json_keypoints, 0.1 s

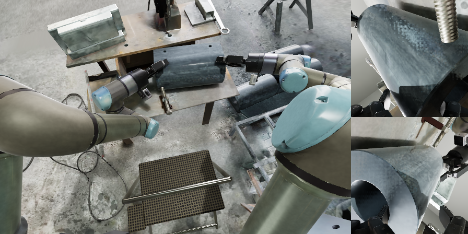R 778 -158 144, 23 95 -19, -56 29 78, 77. L 748 84 137, 78 -58 -25, 18 58 -79, 71. Camera 206 -56 730, 44 9 -89, 9 -99 -5
{"right": {"points": [750.1, -272.5, 166.9, 805.1, -172.2, 106.5, 751.1, -143.9, 181.5]}, "left": {"points": [654.6, 153.7, 167.2, 755.8, 110.8, 101.1, 739.9, 58.0, 173.2]}}

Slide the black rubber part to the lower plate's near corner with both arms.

{"right": {"points": [749.5, -274.0, 167.0, 804.5, -173.7, 106.5, 750.4, -145.4, 181.4]}, "left": {"points": [654.7, 151.0, 167.8, 756.0, 107.7, 102.2, 739.8, 55.4, 174.0]}}
